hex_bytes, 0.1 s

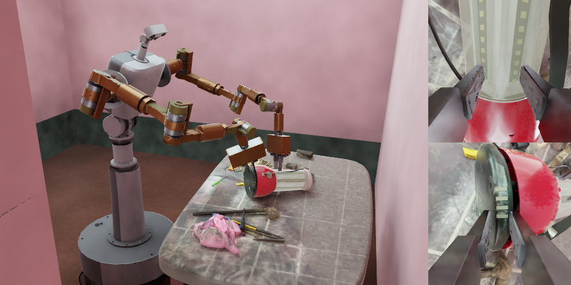R 165 721 1635, 26 87 42, 93 -34 13, 14. L 296 748 1710, -1 96 -26, 30 -25 -92, 31. Camera 872, 0 34 94, 100 0 0

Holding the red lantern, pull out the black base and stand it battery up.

800800800800800800ED8800800800800800800A3B
